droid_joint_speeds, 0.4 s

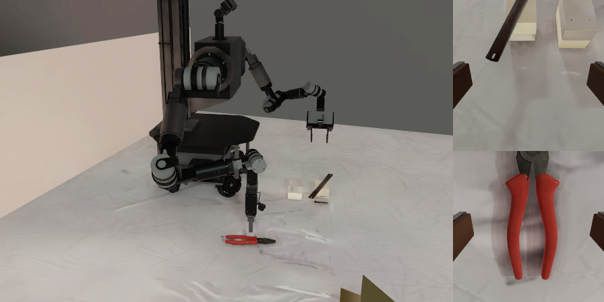R joints 93 -44 -100 -109 47 99 15, 308 -537 82, 0 0 -100, 9 -100 0, 74. L joints -117 -73 135 -99 -61 71 41, 577 162 226, 1 -71 -70, -100 -1 0, 74. Torso joints 34. Base. Camera 490 -2042 947, -17 92 -34, 98 18 0

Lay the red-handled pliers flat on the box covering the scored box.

[-0.04, -0.01, -0.03, 0.09, -0.02, -0.11, -0.05, 0.00, 0.00, 0.00, 0.00, 0.00, 0.00, 0.00, 0.00, 0.00, 0.000, 0.000, 0.000, 0.000]
